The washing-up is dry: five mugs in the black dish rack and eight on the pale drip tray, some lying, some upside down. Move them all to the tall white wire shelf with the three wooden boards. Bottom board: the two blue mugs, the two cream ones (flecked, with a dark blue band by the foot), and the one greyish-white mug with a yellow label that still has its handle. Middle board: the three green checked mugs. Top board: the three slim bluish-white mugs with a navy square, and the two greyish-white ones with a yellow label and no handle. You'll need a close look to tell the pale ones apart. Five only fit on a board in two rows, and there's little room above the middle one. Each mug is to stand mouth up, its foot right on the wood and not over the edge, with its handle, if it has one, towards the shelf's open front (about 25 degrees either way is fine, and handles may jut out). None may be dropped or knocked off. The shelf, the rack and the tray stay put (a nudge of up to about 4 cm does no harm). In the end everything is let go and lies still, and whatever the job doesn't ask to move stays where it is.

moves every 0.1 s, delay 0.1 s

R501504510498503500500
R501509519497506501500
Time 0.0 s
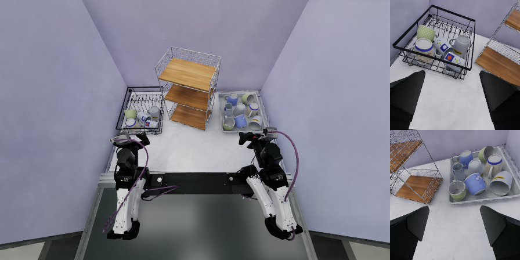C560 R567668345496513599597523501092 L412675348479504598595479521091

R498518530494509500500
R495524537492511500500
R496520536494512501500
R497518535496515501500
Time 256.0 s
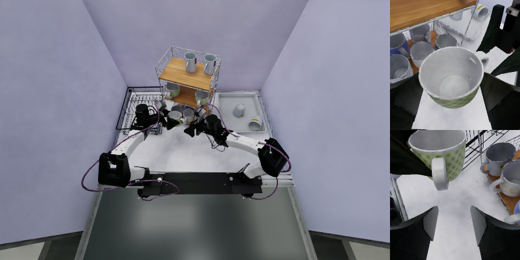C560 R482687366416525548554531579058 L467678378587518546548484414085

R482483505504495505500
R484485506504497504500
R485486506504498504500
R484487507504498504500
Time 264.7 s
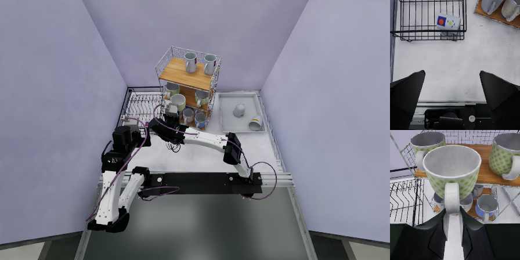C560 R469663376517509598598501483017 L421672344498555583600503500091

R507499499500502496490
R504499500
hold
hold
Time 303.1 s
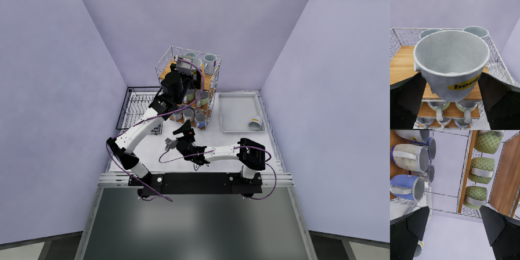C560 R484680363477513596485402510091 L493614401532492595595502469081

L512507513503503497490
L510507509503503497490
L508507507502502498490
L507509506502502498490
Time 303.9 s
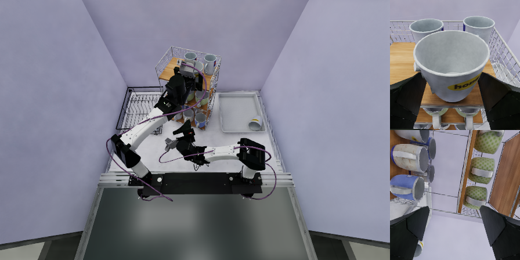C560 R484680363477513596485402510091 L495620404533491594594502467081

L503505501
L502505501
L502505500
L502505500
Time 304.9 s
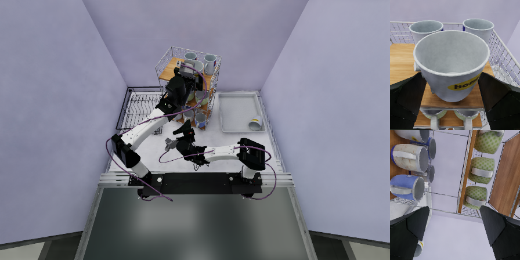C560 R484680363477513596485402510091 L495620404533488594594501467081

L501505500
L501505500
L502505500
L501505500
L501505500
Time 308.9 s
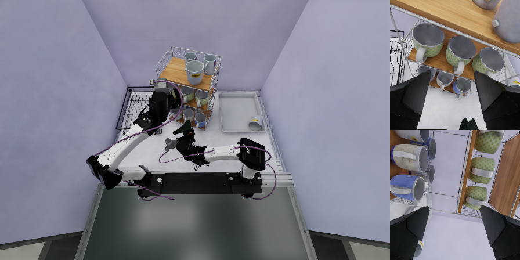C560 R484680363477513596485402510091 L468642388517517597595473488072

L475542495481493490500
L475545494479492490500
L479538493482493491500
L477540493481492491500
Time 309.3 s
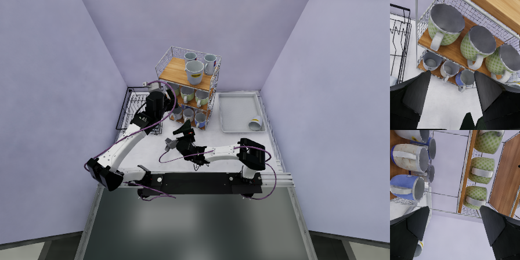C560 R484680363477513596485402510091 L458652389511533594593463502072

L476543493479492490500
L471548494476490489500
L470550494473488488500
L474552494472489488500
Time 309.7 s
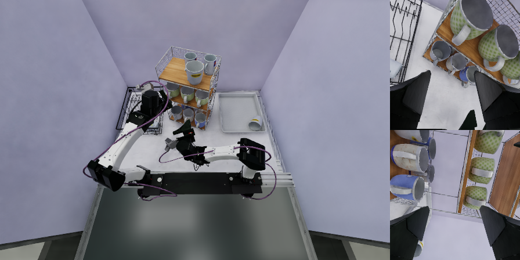C560 R484680363477513596485402510091 L451659389506544590589457515072

L476551494471489488500
L477542494473489488500
L478534495475488487500
L480530495475488487500
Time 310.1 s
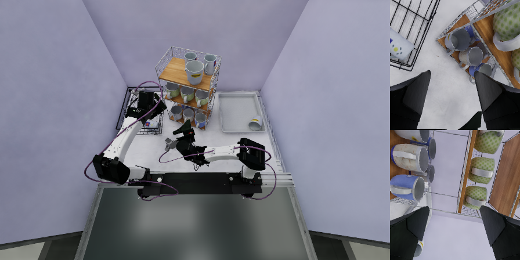C560 R484680363477513596485402510091 L441673389501565576581455537072

L480530495475488487500
L481531495474488488500
L481531495473488488500
L482530495473488488500
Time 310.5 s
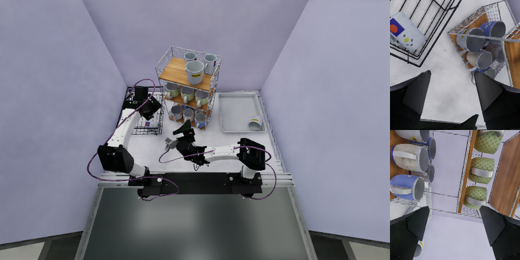C560 R484680363477513596485402510091 L433680391500580561571457556072

L481529495473488488500
L482529494473488488500
L482529493473488488500
L484529492472488488500
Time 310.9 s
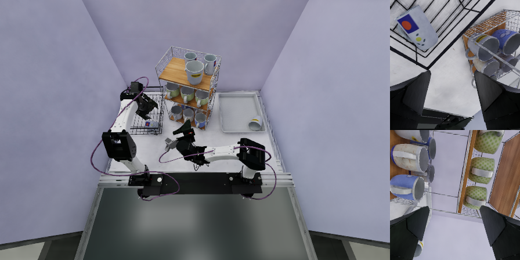C560 R484680363477513596485402510091 L426688394502591542560465572072

L485529491472487488500
L486529490471487488500
L486529489471487488500
L488529487471487488500
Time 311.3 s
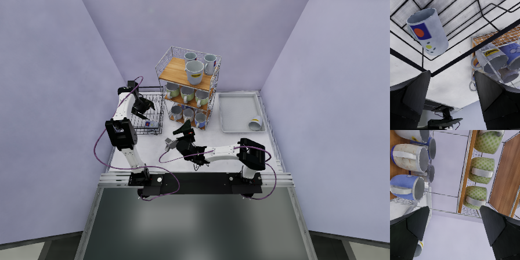C560 R484680363477513596485402510091 L419697397508597522548477585072

L490528484472487489500
L496520481476490491500
L499516480479491492500
L501512481481492492500
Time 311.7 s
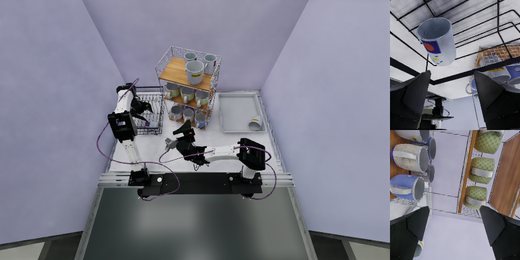C560 R484680363477513596485402510091 L413706398515599503538491592072

L501511483482492493500
L501509484484493494500
L502508483485493495500
L503506483486494495500
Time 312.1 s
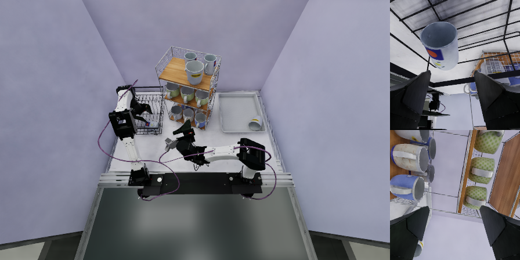C560 R484680363477513596485402510091 L412710398519598496534497594072

L503506484486494495500
L503506485486494496500
L503507484486494496500
L503506484486495496500
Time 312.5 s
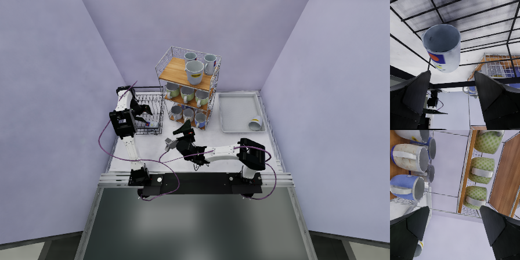C560 R484680363477513596485402510091 L411712397521597492531501595072

L503503484488495496500
L503501485490496497500
L504499484490496497500
L505499484490497497500
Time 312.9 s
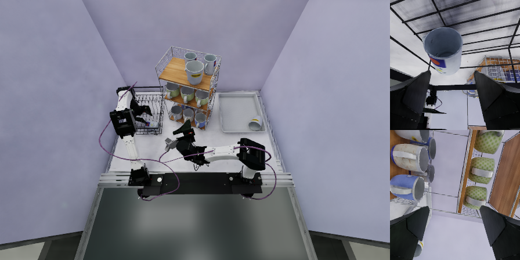C560 R484680363477513596485402510091 L411713397522597490530503595072

L506499484491497497500
L506499485491497497500
L505499486491497498500
L504500488492498498500
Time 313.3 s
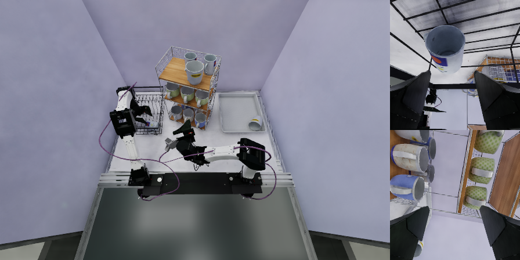C560 R484680363477513596485402510091 L411713396523596488529505596072

L503500491495498499500
L501499496
hold
hold
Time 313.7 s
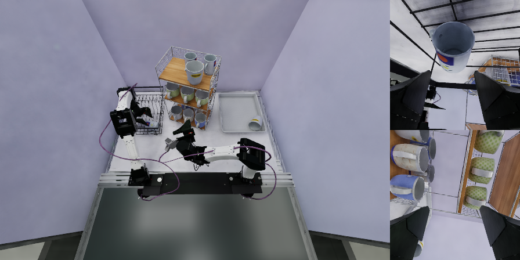C560 R484680363477513596485402510091 L412713393525595482527511596072

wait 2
L501508501501501499508
L501517502500501498508
L501517502501501499506
L501520503501501499500
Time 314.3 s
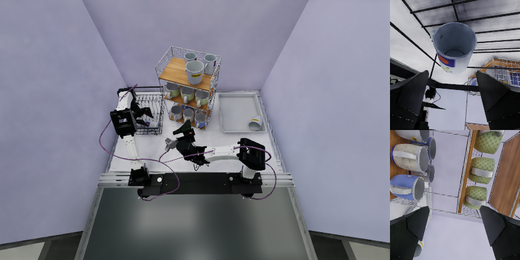C560 R484680363477513596485402510091 L413715393526595481526512596080

L500523503
L500522503
L500522503
L500520503
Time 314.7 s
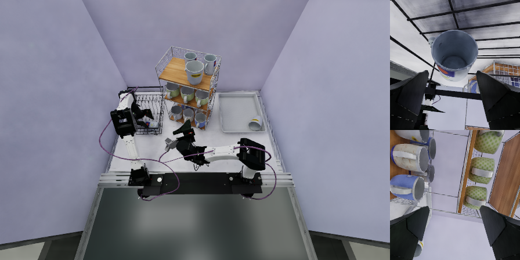C560 R484680363477513596485402510091 L413719392526595481526512596080

L500519502
L500517502
L500516502500501499500
L500515502
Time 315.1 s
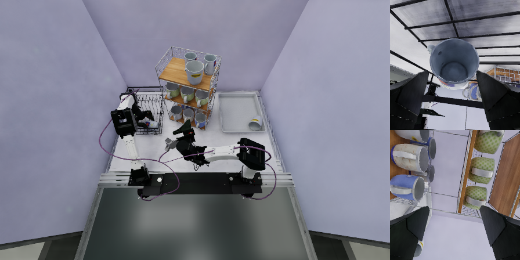C560 R484680363477513596485402510091 L413723392526595481526512596080

L500515501
L500514500
L500512500
L500510501
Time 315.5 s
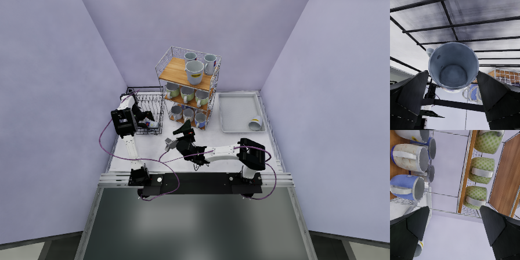C560 R484680363477513596485402510091 L413724392527594481526512596080

L499509501
L500509501
L499509501
L500509500500501500460
L500506499499501500460
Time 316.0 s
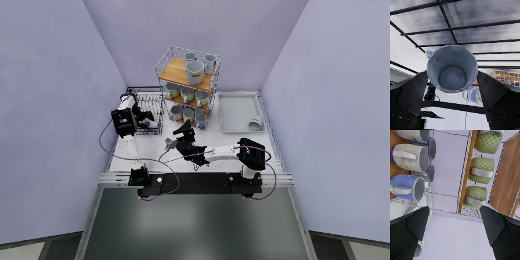C560 R484680363477513596485402510091 L413725392527594481526512596075

L500503499500501500460
L499502500500501500460
L499502500500501500460
L499502500500501500460
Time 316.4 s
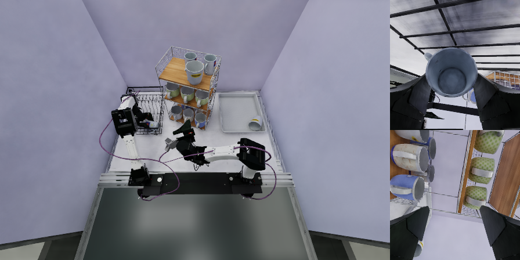C560 R484680363477513596485402510091 L413726392527594481526512596062

hold
hold
hold
hold
hold
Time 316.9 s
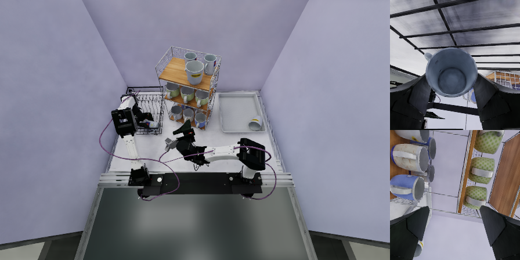C560 R484680363477513596485402510091 L413726392528594481527511596062

hold
hold
R500499496499498498489 L500492500
R500499491498496496489 L501483501498499500490
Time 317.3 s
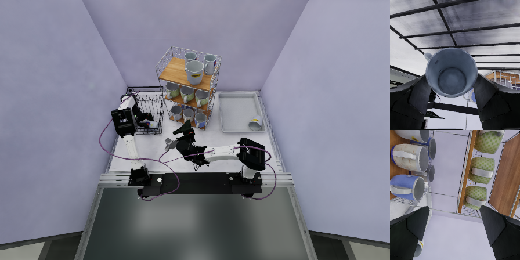C560 R484680363477513596485402510089 L413726392528594481527511596062

R500498484496493494492 L501473502
R501496477495490493500 L501464503
R498494469494485493500 L500455502501500501490
R497495465493482492500 L501450499502501501490
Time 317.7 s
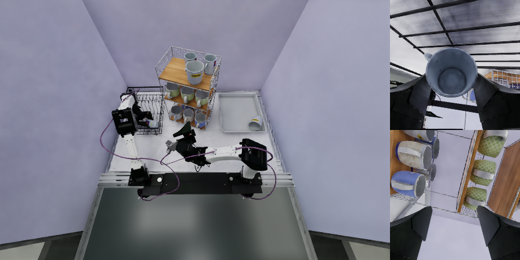C560 R484680359472518594477403511081 L412723395527595481527511596062

R495501466492481491500 L496451501509503503490
R494506468492480489500 L491451505515505506490
R494511471492480488500 L489443506521507507490
R494513473492479488500 L489430509528509508490
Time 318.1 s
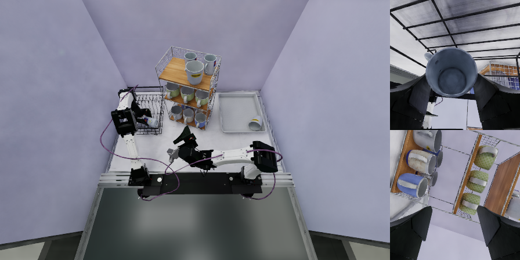C560 R483679351461525588468406512081 L410718396524596484531508595062

R494512474492479488500 L496421505530510506490
R493510475493479488500 L503420500530512505490
R494508479494483491500 L506435497524510503490
R495508480495483491500 L516443492521511501490
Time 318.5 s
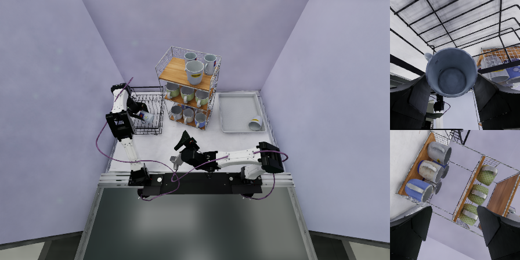C560 R482682345450535579457411512081 L408703397518598504539489591062

R496509481495484491500 L524447489519512499490
R496508481495484492500 L529449487518513498490
R495507481495484492500 L538448485519515498490
R495507481495483493500 L545450483519517497490
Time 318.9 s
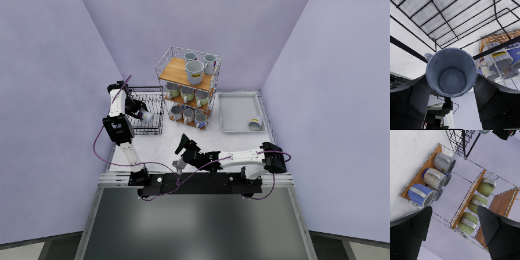C560 R481684342444542571449415510081 L410695393517598512548481586062

R496508480495483492500 L550454479517518496490
R497506483496486494500 L538461485515514496490
R496506485497487494500 L537468485513513495490
R495508485497486494500 L540474483512515494490
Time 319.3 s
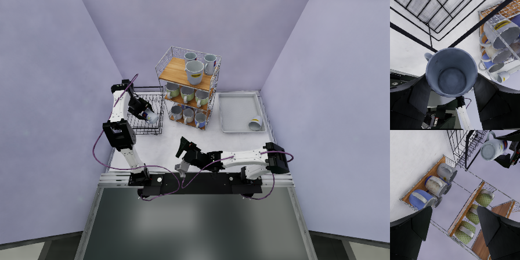C560 R480686338439549563442419507081 L422688388522596517561473575062

R495510485496485494500 L545477478511517494490
R497508487497488495500 L539474482511514495490
R496508490497488496500 L541476481511515494490
R494509492497489496500 L539481480511515494490
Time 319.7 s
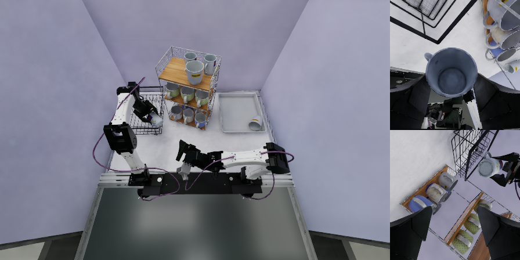C560 R479689335436554554437422503081 L433688382527595515571470564062

R493511494497488495500 L541488475509517494490
R491512496497489495500 L543493473508519493490
R490515498497489495500 L544495474508520493490
R489517498497489494500 L540497475507519492490
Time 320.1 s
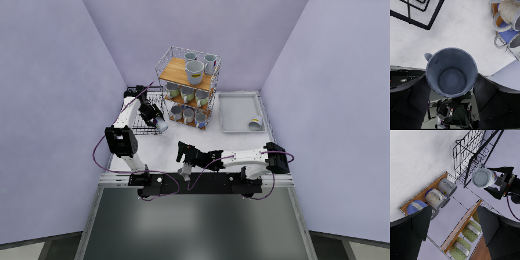C560 R478691335434557548435424500081 L441691374530595510578469554062

R489517500498491495500 L537501474506519492490
R490514500498492496500 L535503474505519492490
R490511501498493497500 L534505473505519491490
R491505500499494499500 L533506472504518490490
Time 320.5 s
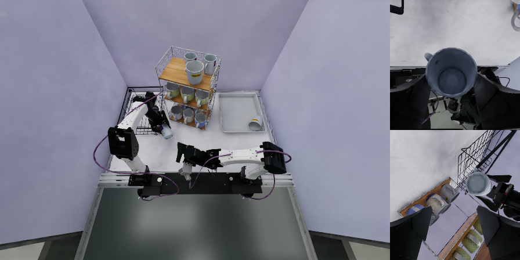C560 R476697336435562544430429497081 L449699366534594500586469540062

R492501498499495501500 L532506472503517489490
R492498496499496502500 L531507471502517488490
R492497497499497502500 L532503469500516486490
R493497497499497502500 L532498469499515485490
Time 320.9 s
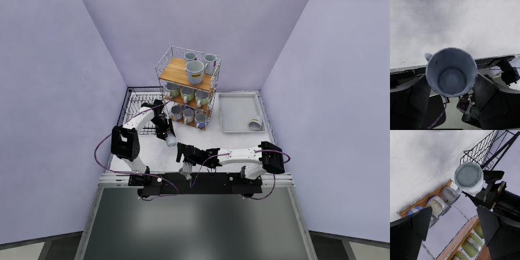C560 R476698337436564542428430496081 L456707356537592489591467527062

R493497497500497502500 L530493471498513486490
R494497498500498502500 L525489480499509487490
R495497499 L522485482499507488490
R497498500 L520483483498505489490
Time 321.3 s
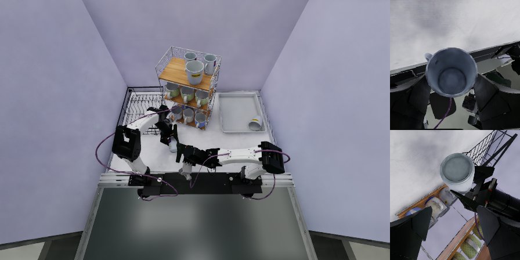C560 R475698336434563541429430495081 L462710349541589480591462516062

R498498500 L520483482497505489490
R499497500 L518483483497504490490
R499497500 L518483482497504490490
R499497500 L516482483497503491490
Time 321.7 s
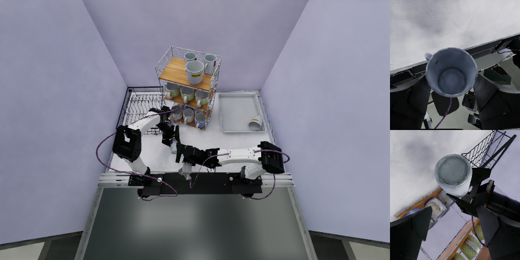C560 R475698336434563541429429495081 L465710346544587477590458513062

R499497500 L515481484497503491490
R499498501 L515480485497502492490
R499498501 L515480485497502492490
R499498501 L513480487497501493490
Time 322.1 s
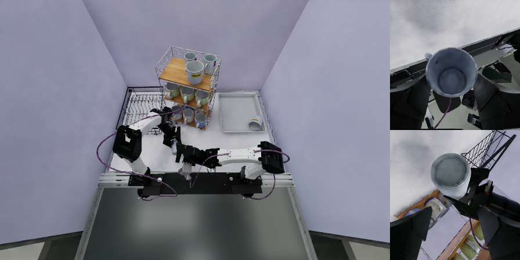C560 R474698336434563541430429495081 L467710344545586475589456511062

L511481488497501493490
L509481490497500493490
L509481491498500494490
L509482491498500494490
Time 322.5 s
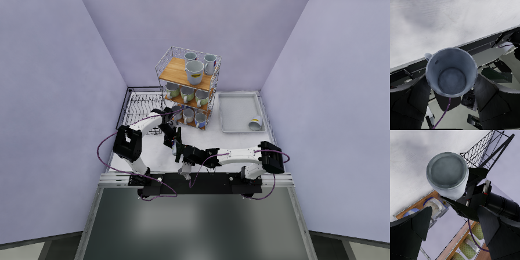C560 R474697336433562541430429495081 L467709343545585474589456510062

L509482492498500494490
L508483493499500494490
L506485496500499495490
L505488499501499496490
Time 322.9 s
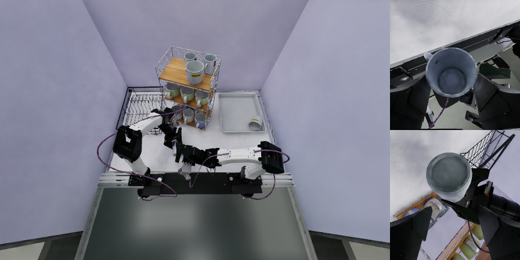C560 R474697336434563541430429495081 L469707341548582471587453511062

L503492501
L502497503
L501500503
L500501503
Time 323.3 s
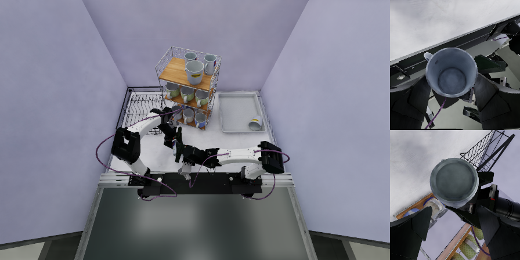C560 R474697336434563541430429495081 L469704341551581472586450511062

L500502502
L500502502
L500502502
L500502502
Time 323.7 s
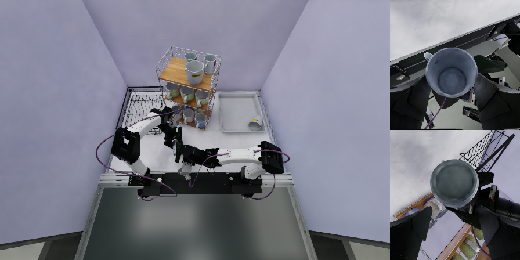C560 R474697336434563541430429495081 L470704341551581472586450511062

L499503502
L499503501
L499503501
L500503501
L500502501
L500502501
L499502500
L499502500
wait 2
R496501501500500504500
R490501502500499508500
R487503502500499512500
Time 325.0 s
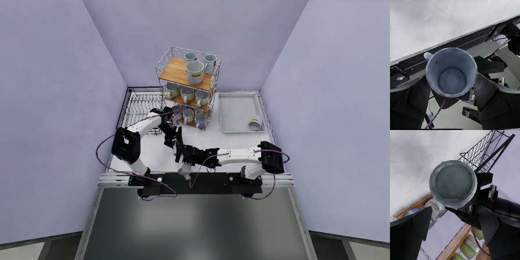C560 R474697336433562541431428495081 L470705341551581472586450511062

R488508502500499514500
R490514504499499510500
R490513505499500507500
R489509506499500505500
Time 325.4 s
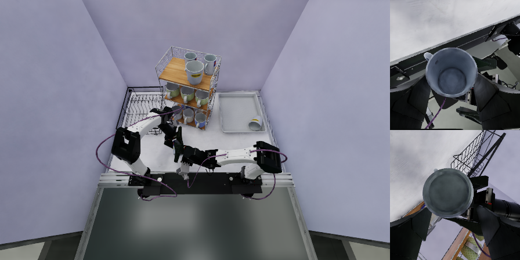C560 R470699337427556540437422494081 L470705341551581472586450511062

R491508504500500504500
R494505502500500504500
R495504502500500503500
R496505503
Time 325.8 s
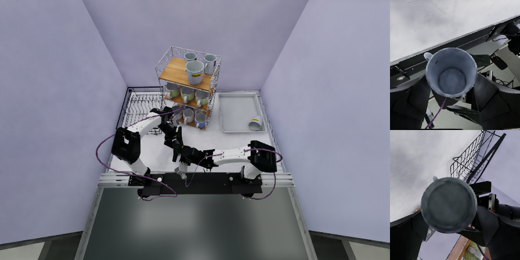C560 R467702338426554540439421494081 L470705341551582472586450511062

R496507504
R496508504500500500500
R497505503
R497501501
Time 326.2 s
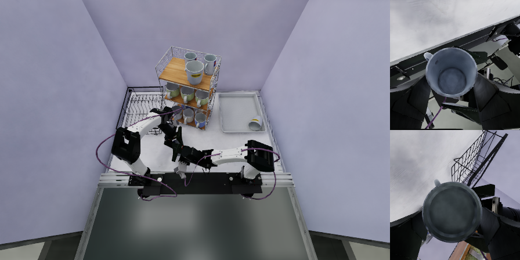C560 R467705339427555540438422495081 L470705341551582472586450511062

R497497501
R498496501
R497496501
R498496501
R498496501500500503460
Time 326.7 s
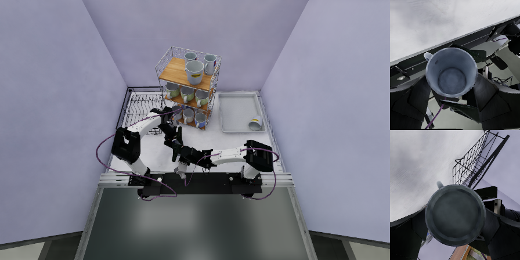C560 R466705339427555540438422495081 L470705341551582472586451511062

R498497500500500502460
R499498500500500502460
R500499500500500501460
R500499500500500501460
